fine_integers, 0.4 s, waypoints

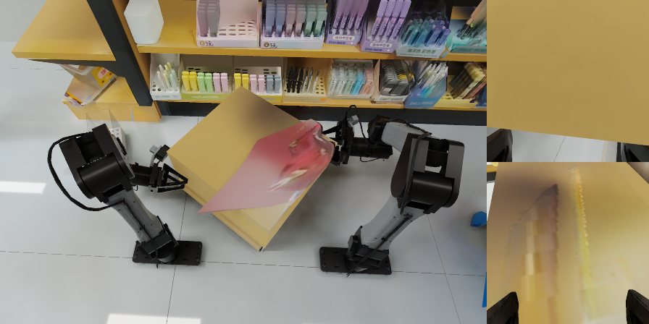R 307 -165 163, 17 97 -16, -11 -15 -98, 72. L 180 244 118, 1 -94 -34, -21 -34 92, 72. Camera -166 40 857, 50 3 -87, 5 -100 0
30714,-16548,16333,-17217,2214,-614,7234,18016,24356,11806,19153,-1954,1535,7250

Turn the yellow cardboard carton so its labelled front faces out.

26613,-15714,15652,-17314,2863,853,7250,20923,23547,13276,18532,-1749,2626,7130
